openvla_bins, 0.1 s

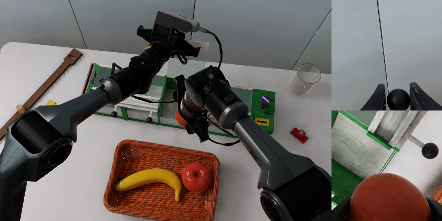R 55 10 854, -9 22 97, 36 92 -17, 59. L 32 -215 887, 36 -58 73, 91 38 -15, 18. Camera 939, 0 -41 -91

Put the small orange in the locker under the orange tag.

126 124 136 128 129 130 122 128 128 128 128 128 128 29
